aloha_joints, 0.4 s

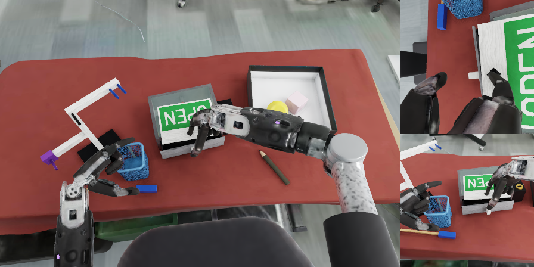R joints -80 -32 80 -69 -30 45 30, 417 -31 96, -22 35 -91, 96 -5 -26, 67, tips 20 -5 141, 24 84 146, 4 36 88, -12 31 84, -31 31 83. L joints -15 7 5 -96 -4 -11 -51, 346 119 174, -8 -100 5, 89 -5 45, 103, tips 10 -22 135, 11 109 141, 15 37 84, 30 31 80, 47 27 75. Camera 98 -6 766, 46 -7 -89, -16 -99 -1
[-0.261, 0.118, 0.081, -1.675, -0.066, -0.199, -0.892, 1.00, 0.010, -0.022, 0.135, 0.011, 0.109, 0.141, 0.015, 0.037, 0.084, 0.030, 0.031, 0.080, 0.047, 0.027, 0.075, -1.396, -0.562, 1.390, -1.205, -0.516, 0.791, 0.528, 0.66, 0.020, -0.005, 0.141, 0.024, 0.084, 0.146, 0.004, 0.036, 0.088, -0.012, 0.031, 0.084, -0.031, 0.031, 0.083]

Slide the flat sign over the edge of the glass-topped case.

[-0.261, 0.118, 0.081, -1.675, -0.066, -0.199, -0.892, 1.00, 0.010, -0.022, 0.135, 0.011, 0.109, 0.141, 0.015, 0.037, 0.084, 0.030, 0.031, 0.080, 0.047, 0.027, 0.075, -1.383, -0.581, 1.382, -1.254, -0.521, 0.814, 0.508, 0.71, 0.020, -0.004, 0.141, 0.024, 0.084, 0.146, 0.004, 0.036, 0.088, -0.012, 0.031, 0.084, -0.031, 0.031, 0.083]
